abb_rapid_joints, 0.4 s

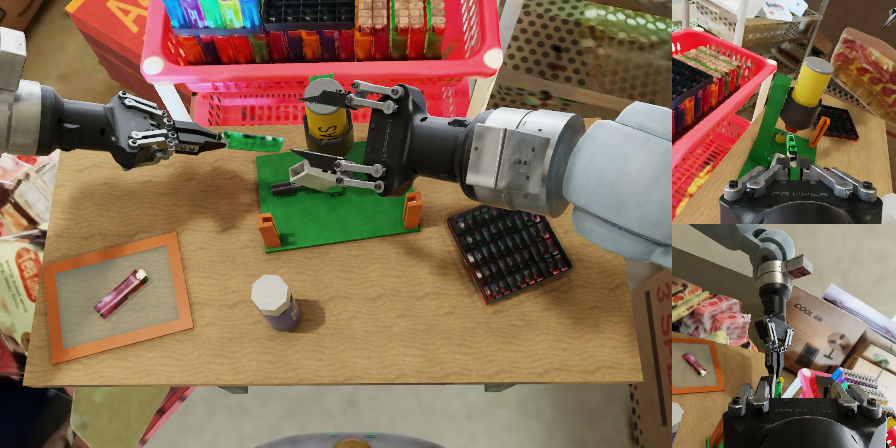R joints -113 -26 92 128 70 -14 -12, 423 22 837, 40 81 -44, 87 -19 46, 45. L joints -14 -21 44 -96 -67 33 53, 478 135 708, 13 -83 -54, -91 -32 27, 9. Camera 136 -29 1364, 34 4 -94, -1 -100 -4
T_ROB_R: MoveAbsJ [-112.7,-26.0,91.6,128.3,69.8,-14.3,-12.3], vmax, fine, tool0;
T_ROB_R: g_MoveTo 44.7;
T_ROB_L: MoveAbsJ [-14.5,-20.6,43.9,-96.2,-67.4,33.1,53.1], vmax, fine, tool0;
T_ROB_L: g_MoveTo 9.3;

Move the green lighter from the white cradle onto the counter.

T_ROB_R: MoveAbsJ [-114.9,-33.2,90.5,126.4,58.0,-10.2,-7.8], vmax, fine, tool0;
T_ROB_R: g_MoveTo 44.3;
T_ROB_L: MoveAbsJ [-12.8,-13.8,46.2,-99.1,-87.4,31.7,46.0], vmax, fine, tool0;
T_ROB_L: g_MoveTo 0.0;
